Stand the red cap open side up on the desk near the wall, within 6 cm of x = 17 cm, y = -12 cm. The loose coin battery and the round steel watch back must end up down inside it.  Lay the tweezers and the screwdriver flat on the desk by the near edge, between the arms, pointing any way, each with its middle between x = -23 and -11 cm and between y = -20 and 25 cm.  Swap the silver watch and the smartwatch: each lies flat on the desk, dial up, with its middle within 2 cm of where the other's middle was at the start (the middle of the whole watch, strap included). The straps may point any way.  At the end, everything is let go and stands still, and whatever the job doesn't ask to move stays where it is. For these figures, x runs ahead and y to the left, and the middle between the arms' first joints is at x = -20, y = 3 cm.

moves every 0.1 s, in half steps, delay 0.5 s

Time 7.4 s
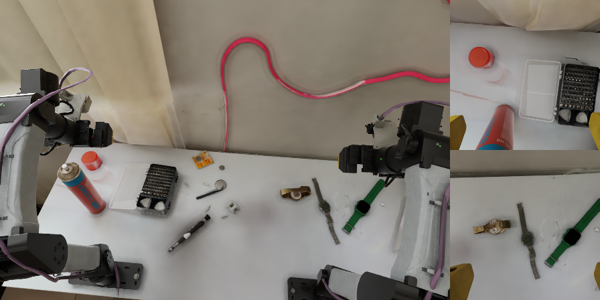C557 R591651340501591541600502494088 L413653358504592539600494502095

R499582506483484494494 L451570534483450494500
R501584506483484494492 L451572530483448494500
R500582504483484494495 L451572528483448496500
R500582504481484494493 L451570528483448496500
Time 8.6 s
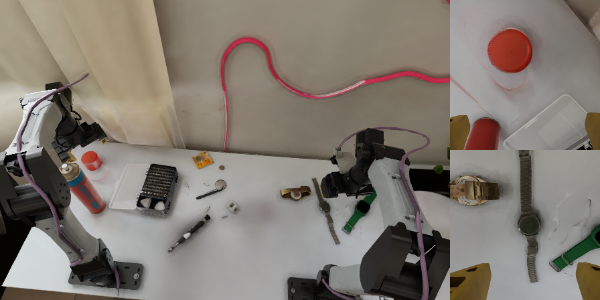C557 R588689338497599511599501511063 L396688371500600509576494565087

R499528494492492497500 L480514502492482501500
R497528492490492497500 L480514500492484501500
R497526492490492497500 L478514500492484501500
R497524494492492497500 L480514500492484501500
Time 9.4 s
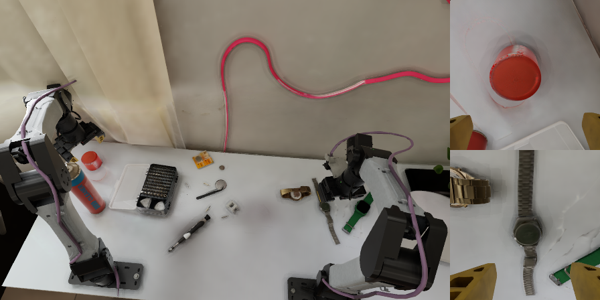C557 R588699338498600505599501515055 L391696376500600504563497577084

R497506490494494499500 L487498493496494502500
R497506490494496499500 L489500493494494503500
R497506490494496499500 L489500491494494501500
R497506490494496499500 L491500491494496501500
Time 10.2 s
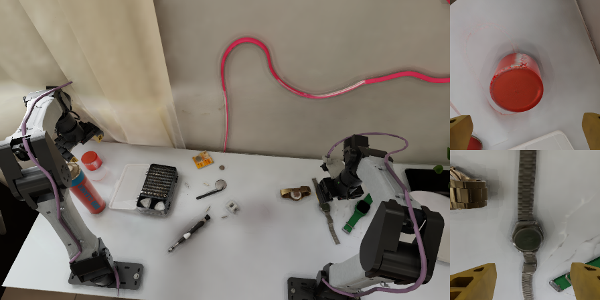C557 R588702339499600503599501517055 L389698378501600503558498581084

R500500496
hold
hold
hold
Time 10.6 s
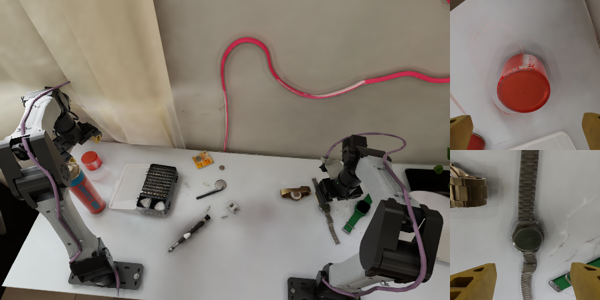C557 R588702338500600502598500518055 L388698377500600500557500582084

hold
hold
R498518500 L498516502
R496534498 L494532505502500500500
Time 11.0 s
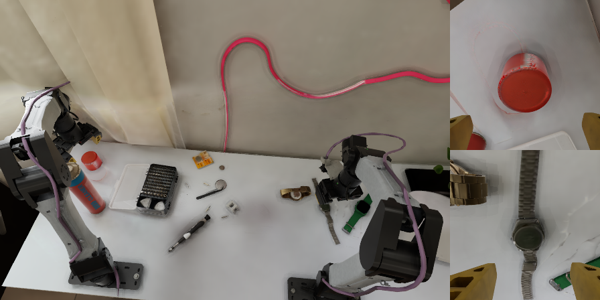C557 R588703338499600501598500519055 L388698376500600500557500582084

R496552498 L492548505
R497558506 L494562501
R500556516508500499500 L496564498
R502552522510500499500 L496562498
R503532524512500499500 L494542501
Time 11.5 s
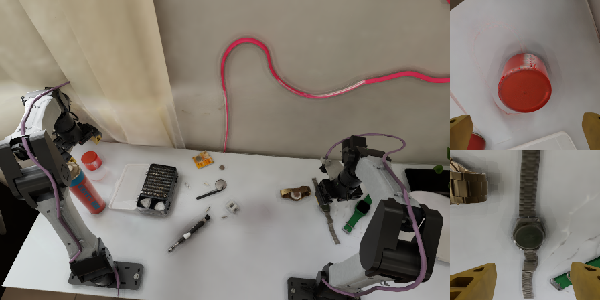C557 R588704337499600500598501519055 L388698377500600500557500582084

R503516524512500499500 L494524503
R502502522512500499500 L494512503
R502500518508500499500 L496508498
R501500512506500499500 L498508496
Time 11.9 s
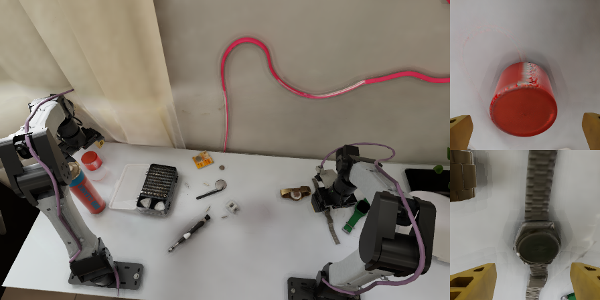C557 R587713334498600496598502519055 L388706377501600499557500582084

R501500510 L497508494
R501500508504500500460 L497508492500498500460
R499500506502500500460 L499506494500498500460
R498500502502500500463 L500502498500500500460
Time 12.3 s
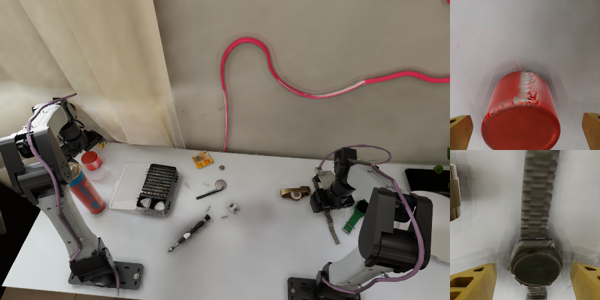C557 R587716336499600498598501519055 L388709378500600501557499582084

R500500502502500500465 L500500498500500500460
R500500500500502500465 L502500496500500500460
R500500500500502500465 L500500496500500500460
R500476498 L502480496
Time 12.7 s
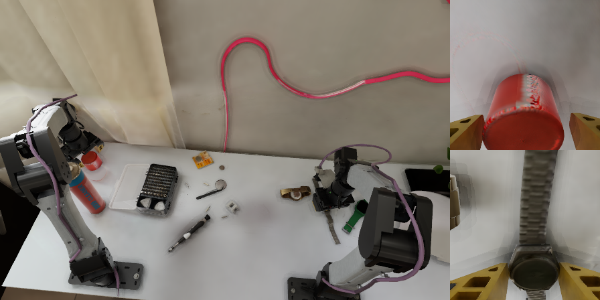C557 R587716337499600500598501519036 L387710377500600501556499583059

R500452496 L502462496
R500428500 L502442496
R500406502 L500422498
R500424504 L498426504
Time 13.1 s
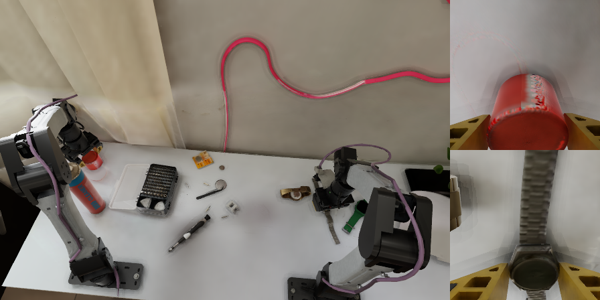C557 R587716337499600500598501520036 L387710377500600501556499583054

R500452496 L499438506
R499478488 L500456500
R499484490 L500462502
R500484496 L499464506
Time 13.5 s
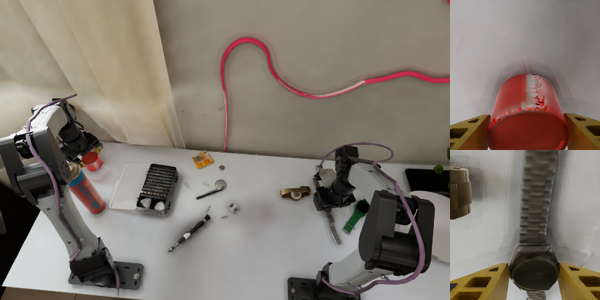C557 R587712337499600500598501520036 L388709376501600498556501583054

R500484500 L499464508506500501490
R500484504 L497466508506500501490
R501486506 L499476506
R500490504 L500488502
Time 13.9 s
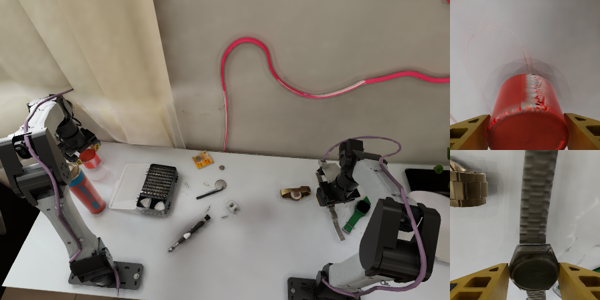C557 R587706337499600501598500520036 L388705376501600498556501583054

R500496502
L502504500
L500504502
L500504502
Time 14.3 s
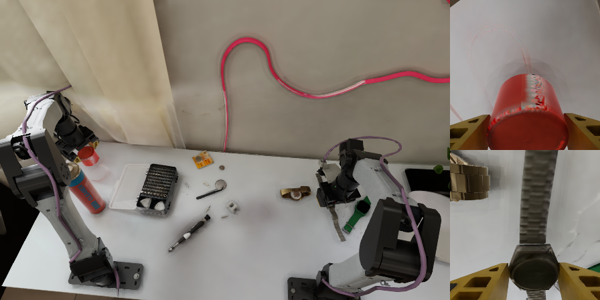C557 R587705337499600500598501520036 L387701377500600500556500583054

L500504502
L500506502
L500504502
L500504502
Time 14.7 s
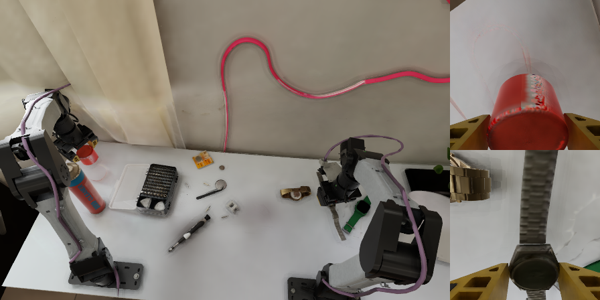C557 R587704337499600501598500519036 L387700376500600500556500583054

L500504502
L500504502
L500504502
L500504502
L500504502
L500506502
L500506502
L500506500
R485500488500512500490 L523498493502502500490
R467500472500526500490 L547490487504504498490
R448500453500540502490 L570480474504504498490
R441502438498550502490 L587464468508504497490
R440504434496556502490 L589450470512502497490
R440504434494560503490 L587450470514500496490
R442506430494564503490 L583458469511498495490
R444506428494566503490 L585464464509498493490
R444514428494566503490 L584466462509498491490
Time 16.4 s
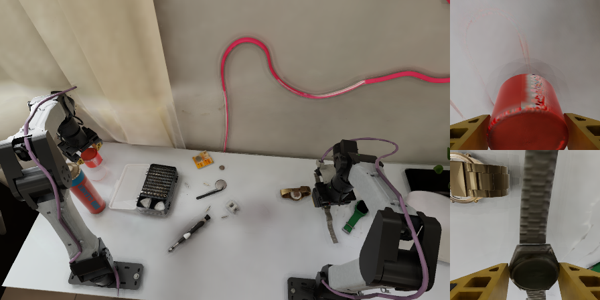C557 R581703334500600502600500509036 L392701374501600499558500581054

R446522432494566503490 L584464462511500491490
R459544442492556501490 L584464462513500490490
R473562457494548501490 L586464462513502490490
R489572475496534500490 L586466462515502488490
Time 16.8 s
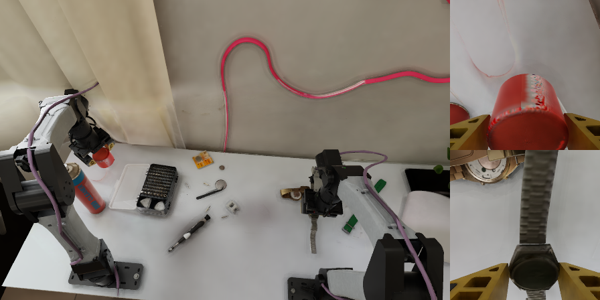C557 R571702326499600503599501486036 L405694370503600505560495579054

R497574492500522500490 L584466462517502486490
R500552502500514502490 L582468463518502484490
R500532504502508502490 L583468465520504484490
R500514504 L583468467522506483490
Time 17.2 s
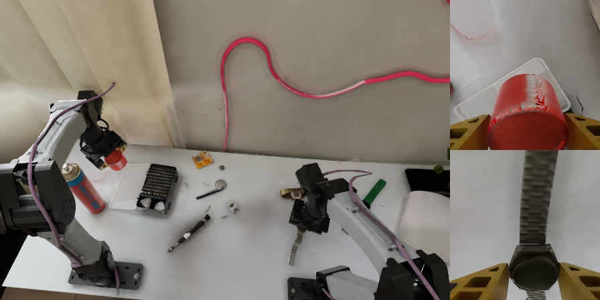C557 R562705317500600501593501462036 L418689365507599509562489577054

R502512496 L585468468522506481490
R505512489 L583468469526508479490
R505512487 L583468471528508477490
R505510487496502498514 L583466471529510475490
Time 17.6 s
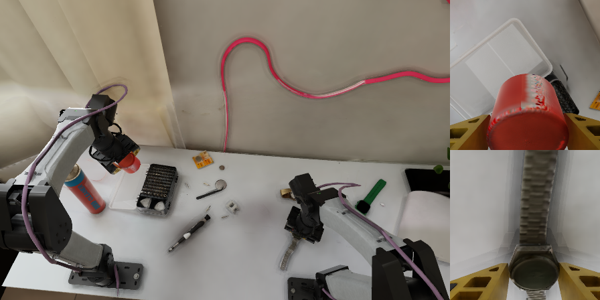C557 R561714315500600500588500452036 L431685360512598516565480574054

R503506492498500498514 L584464474531510474490
R502504496498500500512 L584464476535512472490
L586464478537512470490
R502476498 L584460480541514467490
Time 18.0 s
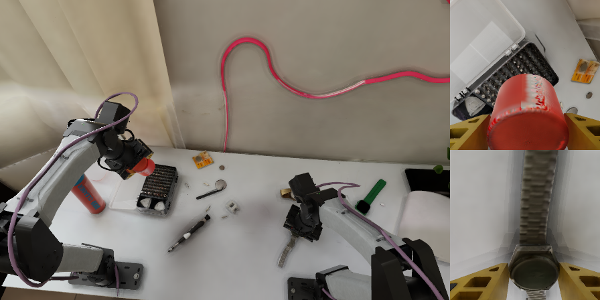C557 R561715316499600502587502451036 L444680355521594526567467566054

R502450496 L587456482542514465490
R496422500498500504500 L575458490541512467490
R487402508501500510500 L566458495539510469490
R484398504498500514500 L556460500537508472490
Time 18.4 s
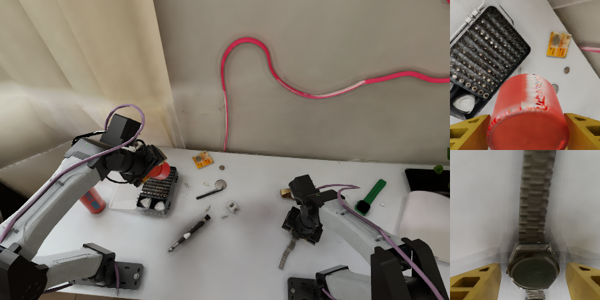C557 R561716315499600501587501451048 L456676349533587536568451555054

R491428491493500511500 L539466504530504479490
R481434490490500519510 L538464502532506476490
R467434494491500527510 L542460501535508474490
R460432502493498531506 L544464495533508474490
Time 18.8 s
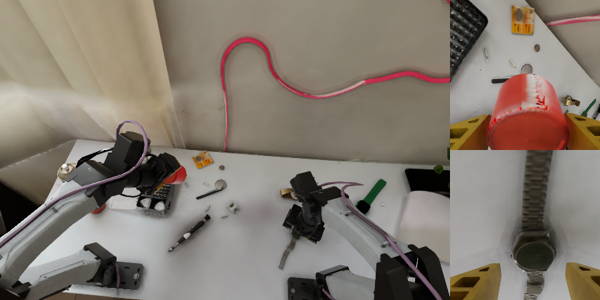C557 R560709316498600502587503451048 L468673344549575544565435539054

R453426509496498537507 L548458495537510472490
R449424508494498539507 L548452497541510469490
R452432505494498537500 L544454497539510471490
R449426508496498539507 L544448495539510469490
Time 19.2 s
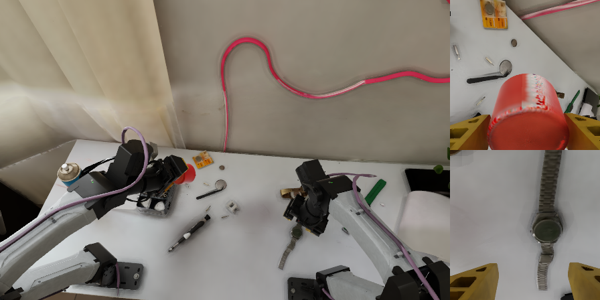C557 R558698318491600502585509449055 L474670342558565550561425528054

R447424508495498543507 L546444495543512467490
R451428510496498539500 L542446493541510469490
R447424512497498541507 L543444491543512469490
R443420510497498543506 L545438491545512467490
